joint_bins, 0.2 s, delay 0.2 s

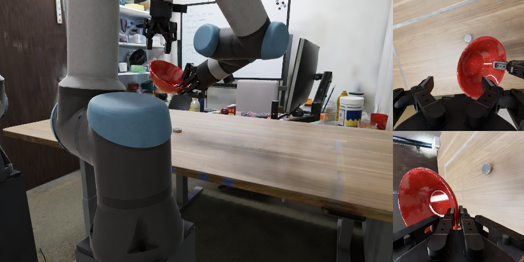R joints -199 -84 126 -120 -28 -15, 499 -49 185, 19 86 -47, -9 -46 -88, 7. L joints -218 -83 85 -88 -81 -26, 519 58 316, 3 16 -99, -21 -96 -17, 85. Camera -311 -517 287, 86 44 -25, 46 -89 0

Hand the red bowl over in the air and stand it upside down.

128 128 128 128 128 128 0 128 128 129 127 128 128 255
